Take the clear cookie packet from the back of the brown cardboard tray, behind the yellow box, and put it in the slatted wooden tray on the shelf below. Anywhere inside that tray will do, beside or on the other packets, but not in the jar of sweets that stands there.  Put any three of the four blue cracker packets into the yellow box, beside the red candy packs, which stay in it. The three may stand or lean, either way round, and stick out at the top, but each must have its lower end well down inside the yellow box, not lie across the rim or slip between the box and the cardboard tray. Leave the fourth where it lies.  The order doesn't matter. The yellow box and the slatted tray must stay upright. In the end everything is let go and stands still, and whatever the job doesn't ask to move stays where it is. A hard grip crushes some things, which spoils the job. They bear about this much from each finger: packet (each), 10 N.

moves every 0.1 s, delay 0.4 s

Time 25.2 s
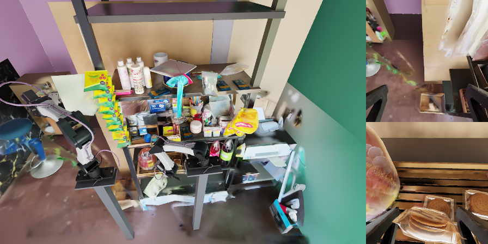C540 R461796472483549585598503518066 L326646455495555583599493511090

R511512497497499496500
R511511498498500496500
R510510498498500496500
R508507498498500497500
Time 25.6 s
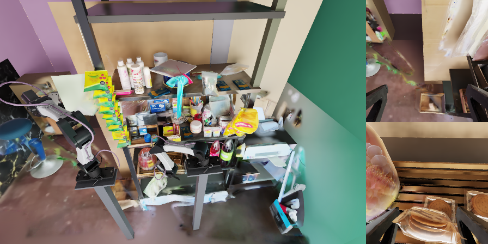C540 R461797473483549586598503519066 L326646455495555583599493511090

R504504499
hold
R498498501
R498497501
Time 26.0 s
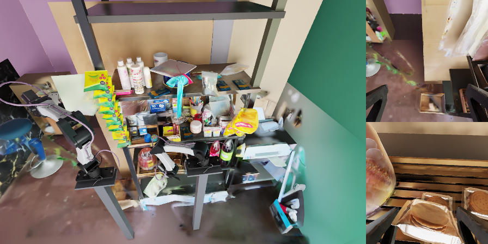C540 R464800472484551584598500519066 L326646455495555583599493511090

R498497501
R497497501
R497497501
R497497501
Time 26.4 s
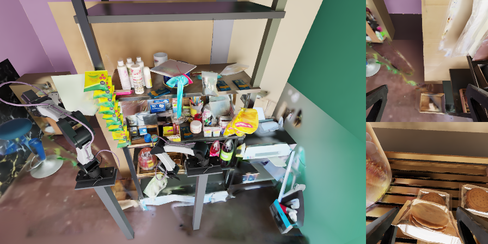C540 R464801472484552584598499519066 L326646455495555583599493511090

R497497501
R497497501
R497497502
R497497502
R497497502
R497498501
R497498501
R498498501
R499498501501501500517
R499498501501500501517
R499498501501500500509
R500498502
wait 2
R501492494
